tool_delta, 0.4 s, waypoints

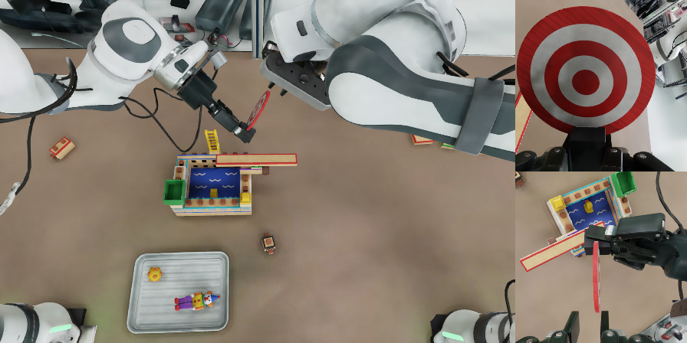R 45 486 441, -33 90 27, -86 -41 31, 24. L -27 605 401, 70 54 -46, 10 -71 -69, 27. Camera 904, 0 89 45, 100 -1 0

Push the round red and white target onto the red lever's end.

R497505576500497500501 L499499502500500500473
